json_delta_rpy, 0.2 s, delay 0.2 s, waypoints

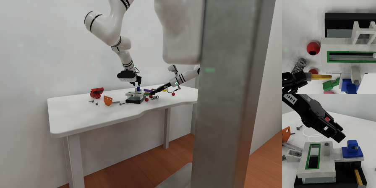R 285 -49 47, 69 53 -50, 61 -80 -1, 12. L 343 39 107, 42 -59 -69, 79 61 -4, 26. Camera -428 576 273, 78 -58 -24, -60 -80 0

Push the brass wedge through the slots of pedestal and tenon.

{"right": {"position": {"x": 8.0, "y": 9.0, "z": -1.9}, "rotation": {"roll": -0.1, "pitch": -0.2, "yaw": 0.0}, "grip": 0.00}, "left": {"position": {"x": -0.1, "y": 0.0, "z": 0.0}, "rotation": {"roll": -0.2, "pitch": 0.3, "yaw": -0.5}}}
